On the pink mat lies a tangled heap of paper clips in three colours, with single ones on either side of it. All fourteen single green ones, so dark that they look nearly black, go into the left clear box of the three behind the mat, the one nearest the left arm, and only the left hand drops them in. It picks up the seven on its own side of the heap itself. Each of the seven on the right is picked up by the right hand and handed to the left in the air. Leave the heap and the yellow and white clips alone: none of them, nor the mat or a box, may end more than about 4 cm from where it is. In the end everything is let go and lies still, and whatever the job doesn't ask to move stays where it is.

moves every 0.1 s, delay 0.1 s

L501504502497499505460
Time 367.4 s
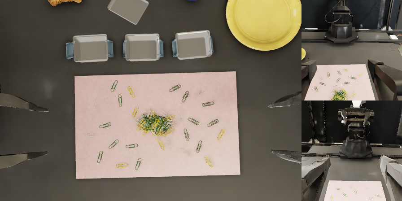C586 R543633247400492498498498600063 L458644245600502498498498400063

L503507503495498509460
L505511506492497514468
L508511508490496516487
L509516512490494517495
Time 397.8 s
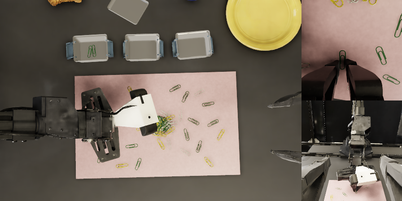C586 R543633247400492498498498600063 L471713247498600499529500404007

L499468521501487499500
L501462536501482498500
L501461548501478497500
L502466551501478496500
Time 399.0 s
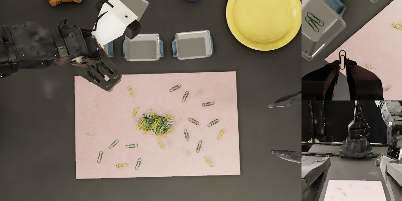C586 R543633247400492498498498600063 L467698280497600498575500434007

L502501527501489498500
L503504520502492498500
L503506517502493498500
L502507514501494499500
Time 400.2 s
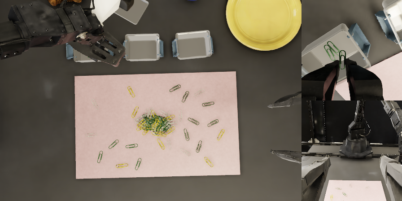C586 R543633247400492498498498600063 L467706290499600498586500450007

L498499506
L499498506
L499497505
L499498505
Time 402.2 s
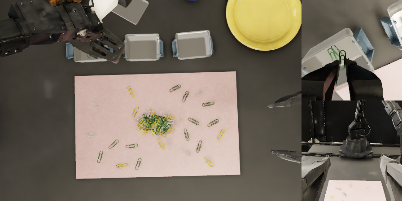C586 R543633247400492498498498600063 L466706291498600498588501452009

L500493498500499500510
L500485497500497500500
L502475488
L505468479500500499500
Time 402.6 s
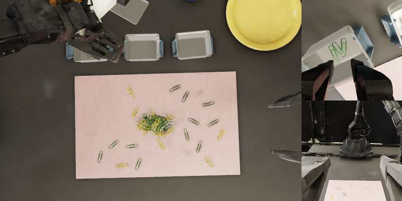C586 R543633247400492498498498600063 L466704291498600498589501454021

L509473466500505499500
L510481459500508499500
L509489458500509500500
L507496457500509500500
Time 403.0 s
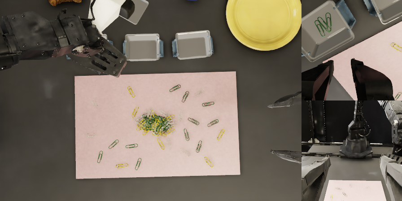C586 R543633247400492498498498600063 L469695281499600499587500450021

L505501456500509501500
L504504456500509501500
L504508457500509501500
L504509456500509501500
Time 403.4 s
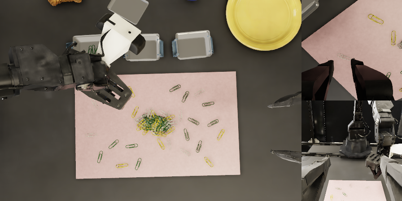C586 R543633247400492498498498600063 L472695267499600499581500442021

L504511458500509501500
L503515458500509502500
L503519459500509502500
L502521460500508503500
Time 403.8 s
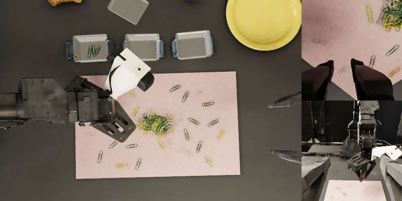C586 R543633247400492498498498600063 L475697253500600499575499434021

L502524462500508502500
L501525467500507503500
L500523472500506502500
L499519479500504502500
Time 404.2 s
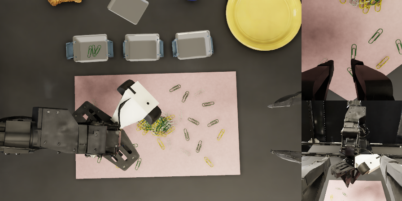C586 R543633247400492498498498600063 L477703241500600499569500428021

L499517486
L498519493
L497519496
L496517496
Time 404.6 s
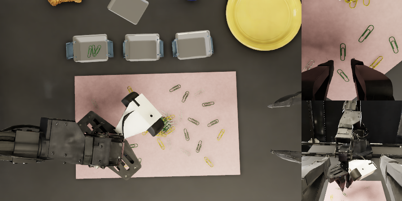C586 R543633247400492498498498600063 L478707237500600499568500426021

L494516496500502502500
L494514496500502502500
L494514496500501503500
L493516497500501503500
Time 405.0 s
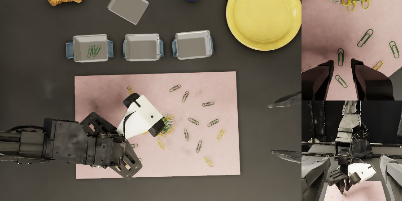C586 R543633247400492498498498600063 L478710237500600499568499426021

L493515497500501503500
L493511497
L493509497
L493508497
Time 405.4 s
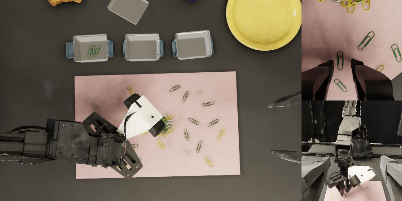C586 R543633247400492498498498600063 L478712236500600499568499426021

L493508497
L493507497
L493508497
L495506498
L497503500
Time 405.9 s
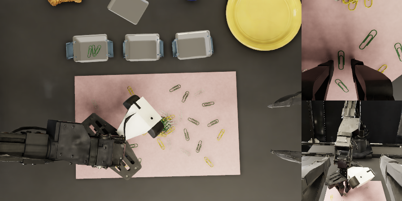C586 R543633247400492498498498600063 L477713236499600500567501426021

L498501500
L498501500
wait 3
L499502500500500500485
L499502499500501500485
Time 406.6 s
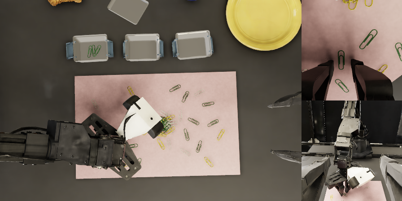C586 R543633247400492498498498600063 L477713236499600499567500426018

L499502501500500501492
L498502502
L499502502
L499502501
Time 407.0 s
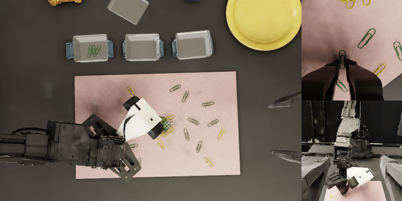C586 R543633247400492498498498600063 L477713235499600499567500426007

L499502502
L499502502
L499502502
L498502501
L499502502
L498502501
L498502501
L498502501
L499502501
L498502501
L498495503500501501500
L498489506
L497479515
L497470524500498499500
L497467534500494497500
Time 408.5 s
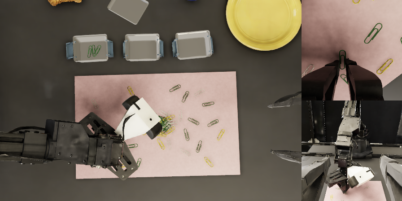C586 R543633247400492498498498600063 L475711237495600499565503424007

L497469538500492497500
L498473536500492497500
L496476537500492497500
L496477539501491497500
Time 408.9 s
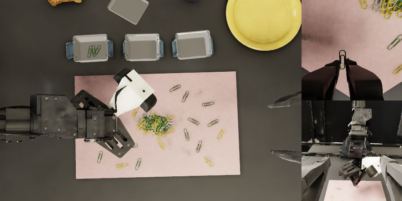C586 R543633247400492498498498600063 L473704249496600499570502429007

L496480538501491497500
L495483540501491498500
L494484541501491497500
L495484540501491497500
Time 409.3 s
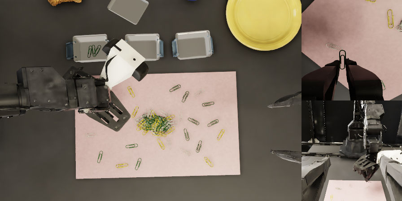C586 R543633247400492498498498600063 L470700261496600498577502436007

L496486541501490497500
L496489543501490497500
L498489541501491496500
L499493541502492496500
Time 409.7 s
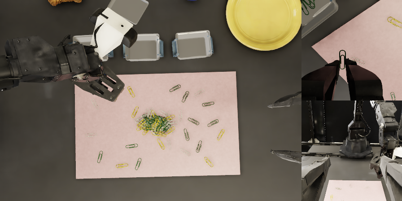C586 R543633247400492498498498600063 L466699273496600497583502445007

L500498538502492497500
L501501535502493497500
L501501527501495498500
L503502521502497497500
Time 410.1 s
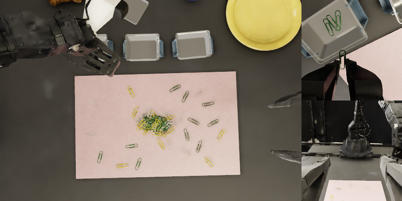C586 R543633247400492498498498600063 L464700284496600497588502452007

L504505517502498497500
L504506514501499497500
L503505513
L502504512
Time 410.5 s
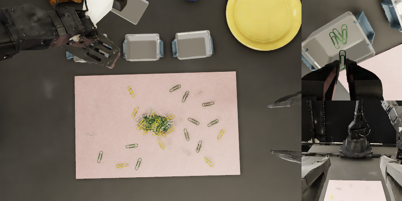C586 R543633247400492498498498600063 L464703288498600497588501453007

L502501509
L503502508501500499500
L502504506
L502504506502501499500
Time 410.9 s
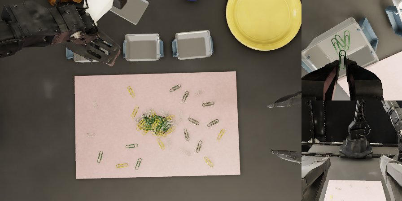C586 R543633247400492498498498600063 L464705289498600497588501453007

L502503507
L502500506
L501499505
L502497504
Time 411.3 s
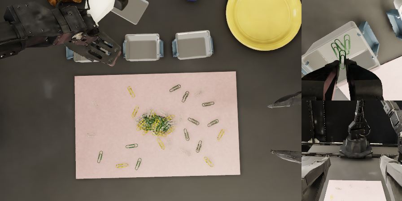C586 R543633247400492498498498600063 L464707290498600498588501452007

L502497505
L501497505
L501497505
L502497504
L501497504
L502497503
L502497502
